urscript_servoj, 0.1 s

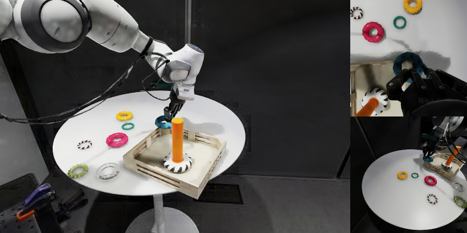R joints 8 57 -7 -69 30 119 68, 733 126 74, -8 33 -94, 98 21 -1, 29. Camera 184 -484 528, 61 64 -48, 72 -69 -1
servoj([0.1480, 0.9919, -0.1144, -1.2020, 0.5181, 2.0795, 1.1795])
rq_move(171)

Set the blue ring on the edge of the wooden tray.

servoj([0.1472, 1.0019, -0.1133, -1.2011, 0.5218, 2.0938, 1.1745])
rq_move(255)
